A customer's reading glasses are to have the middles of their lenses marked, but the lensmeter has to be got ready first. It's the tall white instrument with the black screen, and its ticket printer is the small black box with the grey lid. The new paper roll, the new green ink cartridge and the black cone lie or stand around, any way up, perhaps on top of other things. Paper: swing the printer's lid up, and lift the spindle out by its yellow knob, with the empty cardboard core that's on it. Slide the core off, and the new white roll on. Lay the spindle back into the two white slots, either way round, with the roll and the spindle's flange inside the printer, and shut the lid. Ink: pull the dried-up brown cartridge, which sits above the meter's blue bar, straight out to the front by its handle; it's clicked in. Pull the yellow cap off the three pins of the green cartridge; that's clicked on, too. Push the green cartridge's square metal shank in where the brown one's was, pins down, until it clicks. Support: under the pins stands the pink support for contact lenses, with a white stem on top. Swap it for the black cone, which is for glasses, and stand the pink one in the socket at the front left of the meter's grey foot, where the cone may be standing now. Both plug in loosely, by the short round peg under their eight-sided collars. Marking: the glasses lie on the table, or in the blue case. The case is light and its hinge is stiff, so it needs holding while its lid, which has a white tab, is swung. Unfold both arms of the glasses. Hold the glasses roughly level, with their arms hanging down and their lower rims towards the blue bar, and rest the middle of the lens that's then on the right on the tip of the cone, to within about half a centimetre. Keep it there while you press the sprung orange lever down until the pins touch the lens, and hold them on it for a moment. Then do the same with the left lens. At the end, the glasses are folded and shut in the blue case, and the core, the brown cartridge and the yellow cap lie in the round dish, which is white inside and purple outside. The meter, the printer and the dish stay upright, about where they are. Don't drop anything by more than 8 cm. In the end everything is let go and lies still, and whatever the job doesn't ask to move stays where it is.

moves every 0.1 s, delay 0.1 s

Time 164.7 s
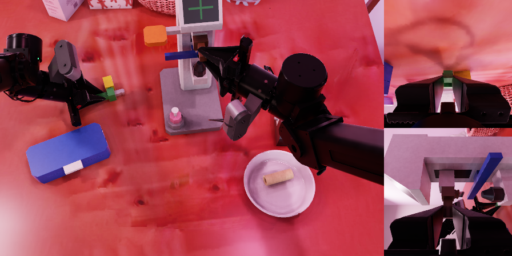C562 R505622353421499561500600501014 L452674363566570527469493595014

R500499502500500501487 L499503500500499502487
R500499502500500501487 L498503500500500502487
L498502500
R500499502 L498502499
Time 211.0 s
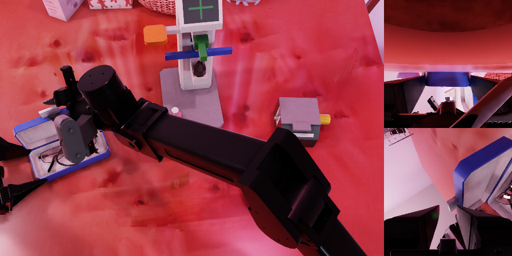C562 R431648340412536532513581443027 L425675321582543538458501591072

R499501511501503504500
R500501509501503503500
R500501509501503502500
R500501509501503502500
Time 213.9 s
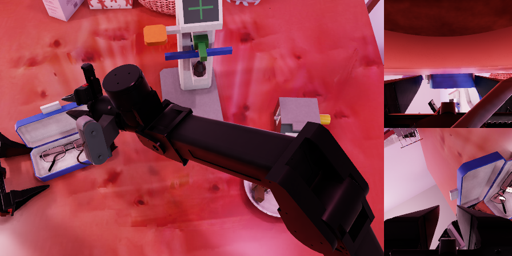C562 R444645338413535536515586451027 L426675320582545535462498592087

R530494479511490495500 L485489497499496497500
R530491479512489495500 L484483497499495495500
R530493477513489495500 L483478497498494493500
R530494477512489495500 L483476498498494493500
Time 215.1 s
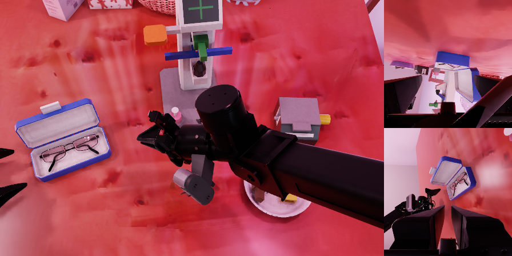C562 R482642318415545527546589498010 L419664316578545544444517581088

R532497477511489493500 L499480510493482487500
R532498476511489493500 L498481510493482486500
R533499475511489493500 L499481509493482486500
R530498477510489494500 L499482509493483486500
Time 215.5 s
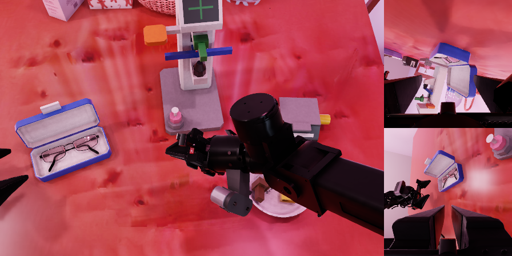C562 R495641311417549526554583515010 L420661317573545552433529568088

R526499479508490495500 L499481509492482485500
R523499480507491496500 L500480509491480484500
R513499485504493498500 L501480509491479483500
R504499490501495499500 L501481509490479483500
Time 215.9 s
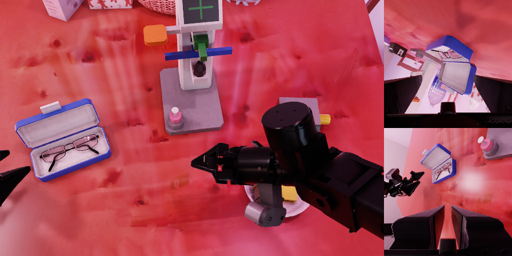C562 R504641307418552525557577528010 L421658318566545561425544549088

R500500492499496500500 L500484509490479483500
R499499493499497501500 L500485508490480484500
R499498494499497501500 L500486508490480484500
R499497494 L501486507490480484500
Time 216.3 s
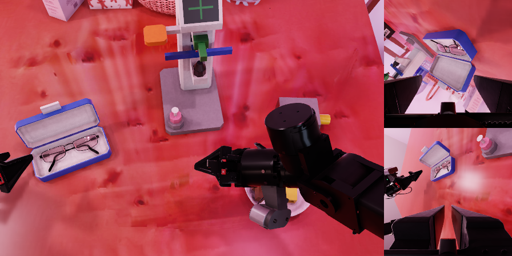C562 R505641306418553524558577528010 L422656319556547568422558524088

R498497494 L501488507490481484500
R498497494500498502500 L501488507490481484500
R498497494500498502500 L502489506490481484500
R498497494 L503489506491481484500
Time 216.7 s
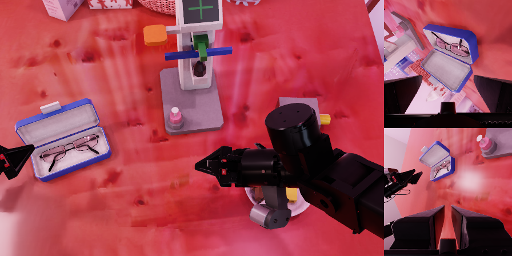C562 R505641306418553524558577528010 L423655320547551572426567500088

R499498494 L503490506491481484500
R499498494 L502490506491481485500
R499498494 L502490506491480485500
R499498494 L503491505491480485500
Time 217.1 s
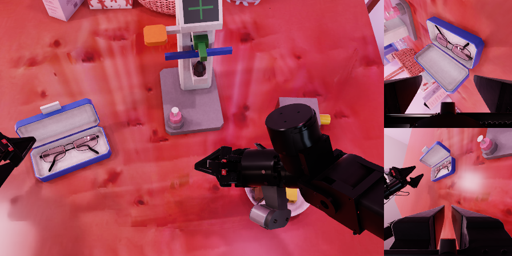C562 R505641306418552524558577529010 L424655321535558574438574472088

R499498495 L503493505490480484460
R499498496 L503493505490481484460
R499499497 L503492507491480485461
R499499496 L504492507492480485480
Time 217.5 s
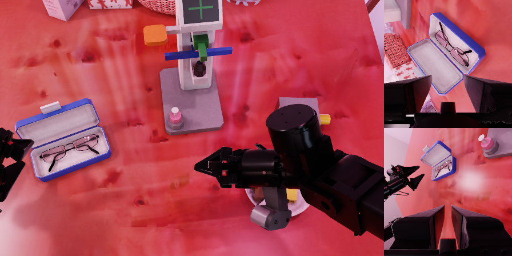C562 R505641306418552524557577529010 L426656321526566571456573449043

R499499496 L504494507492480485492
R499499497 L503496507492480484500
R499500497 L503498507491480484500
R499500497 L504499506491479485500
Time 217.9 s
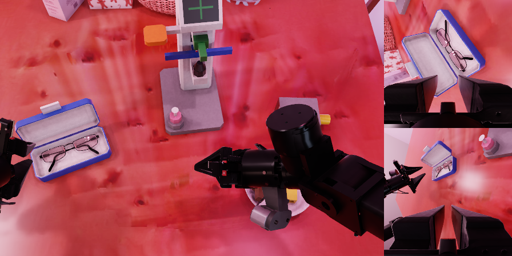C562 R504641306418552524557577529010 L427658322519573566477568431035

R499500497 L505500506491479485500
R499500497 L504501507492479485500
R499500497 L504502507492479485500
L505503507492479485500
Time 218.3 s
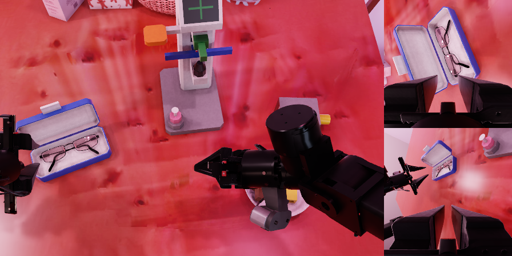C562 R504641305418552523557577529010 L428662322514580558500559419035

L504500506495485488500
L503499506496486489500
L503499507496486489500
L504500507496485489500
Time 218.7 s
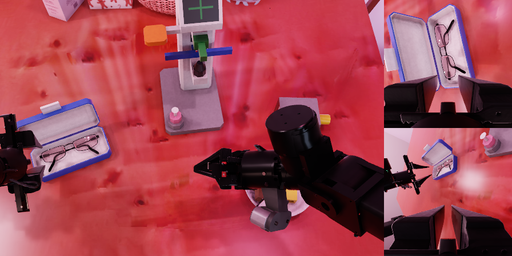C562 R504641305417552523556577529010 L429665323512585552517550415035

L504498506498489491500
L504498506498489490500
L504499506497487490500
L504500506496487490500
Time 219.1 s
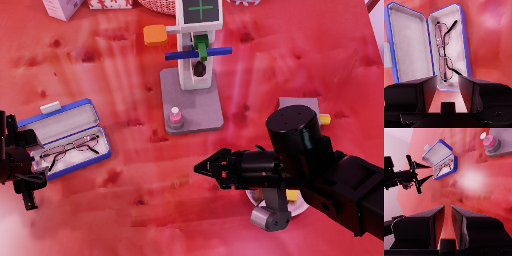C562 R504641305417552523556577529010 L429667323511587548528544414035

L503497506499490492500
L502495506501493493500
L502494506502495494500
L502493506502496494500
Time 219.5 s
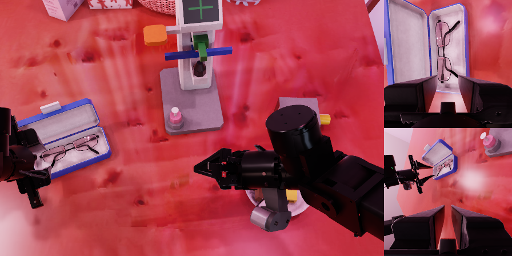C562 R504641305417552523556577529010 L429668323510588546533541415035

L502493506502496494500
L503494506502496494500
L503494505502496494500
L503494506502496494500
L503494506502496494500
L503494505502496494500
L503494506502496494500
L503494506502496494500
L502494506502496494500
L503495507502497494500
L504497508501497494500
L505497510501498493500
L505497511501498493500
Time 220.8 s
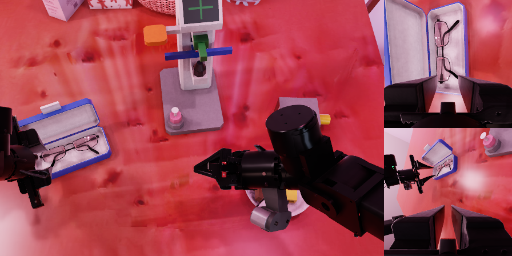C562 R504641305417552523556577529010 L430669323511589544533539414035

L505496509502498494500
L504494508503497494500
L503493507503497494500
L503494506502497494500
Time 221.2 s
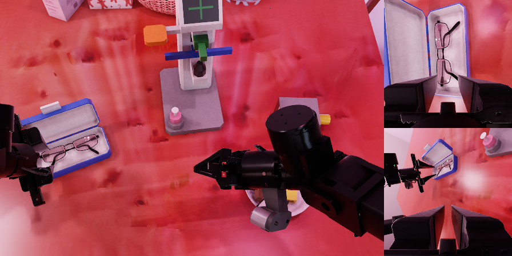C562 R504641305417552523556577529010 L430669324512589544532538413035

L503494506502497494500
L503494506502497494500
L503494506502496494500
L503494506502496494500
L503494506502496494500
L503494506502496494500
L503494506502496494500
L503493506502496494500
L502495505502497496500
L501497503501498498500
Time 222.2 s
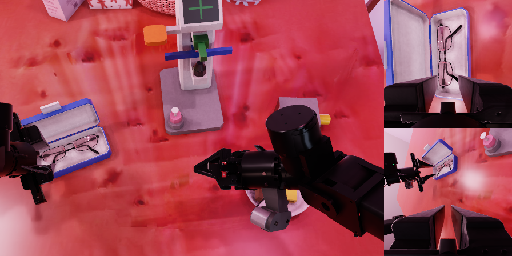C562 R504641305417552523556577529010 L431668325514588545535538414035

L501497502
L500497502
L500497502
L501498502
L501498502
L500498502
L500498502
L500498502
L500498502
L500498502
L501502504
L502506506
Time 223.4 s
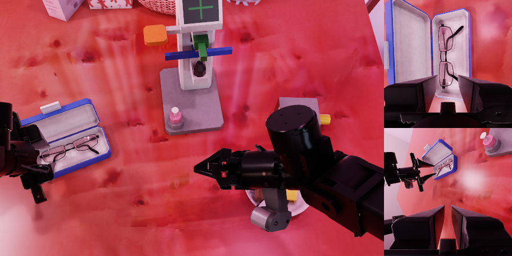C562 R504641305417552522556577529010 L431669326514588545536538415035

L502507507
L501505505
L501505504
L501506504
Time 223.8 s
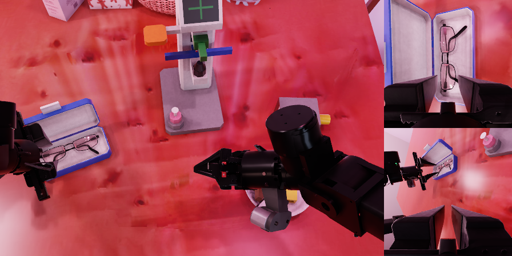C562 R504641305417552522556577529010 L431671328514588545536538415035

L501505503
L501504503
L502505503
L501504502501500499466
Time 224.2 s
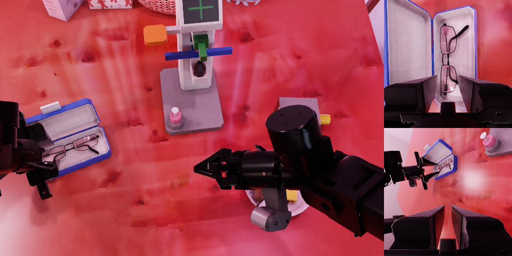C562 R504641305417552522556577529010 L431673329514588545536538415035

L501502501501500499466
L501501500500500499473
L501502499499500499473
L501502499499499499473
